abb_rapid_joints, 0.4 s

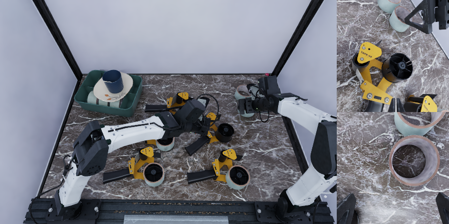R joints 10 101 69 -26 1 1, 435 -338 102, 53 6 -85, 11 -99 0, 94. L joints -62 127 104 -18 -1 -36, 310 -129 148, 40 -66 -64, -50 -74 45, 3. Camera -121 12 860, 57 3 -82, 2 -100 -2
T_ROB_R: MoveAbsJ [10.3,100.7,69.1,-26.2,0.6,1.0], vmax, fine, tool0;
T_ROB_R: g_MoveTo 93.5;
T_ROB_L: MoveAbsJ [-62.1,126.7,104.2,-17.7,-1.5,-35.6], vmax, fine, tool0;
T_ROB_L: g_MoveTo 2.5;

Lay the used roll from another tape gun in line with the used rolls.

T_ROB_R: MoveAbsJ [20.2,97.3,67.0,-28.7,-0.7,-0.8], vmax, fine, tool0;
T_ROB_R: g_MoveTo 94.6;
